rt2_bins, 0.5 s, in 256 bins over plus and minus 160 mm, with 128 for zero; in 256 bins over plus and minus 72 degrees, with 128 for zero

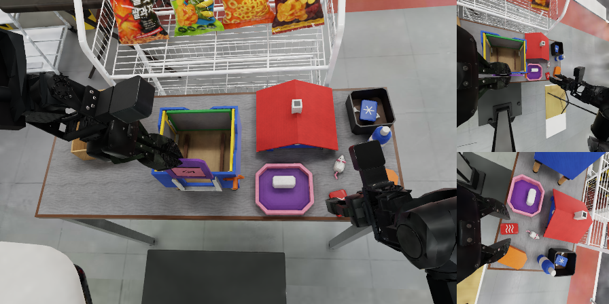R 319 -377 63, 36 8 -93, 22 -98 0, 57. L 347 -30 286, -2 -47 -88, -100 6 0, 5. Camera 135 -192 839, 37 11 -92, 0 -99 -12

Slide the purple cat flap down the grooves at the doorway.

0 128 128 128 128 128 128 98 132 128 120 128 128 128 255
